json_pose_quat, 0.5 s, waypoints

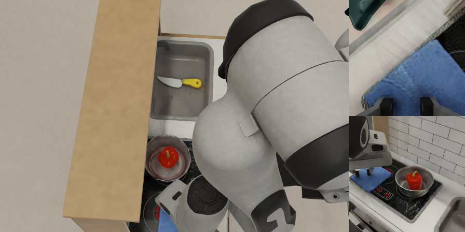R 308 171 23, 7 5 -100, 76 -65 2, 28. Camera 333 351 1033, 3 -42 -91, -100 -7 0
{"arm": {"position": [0.308, 0.171, 0.023], "rotation": [0.009, -0.907, -0.419, -0.041], "gripper": 0.028}}

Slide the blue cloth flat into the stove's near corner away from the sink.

{"arm": {"position": [0.308, 0.157, 0.099], "rotation": [0.004, -0.967, -0.254, -0.016], "gripper": 0.062}}
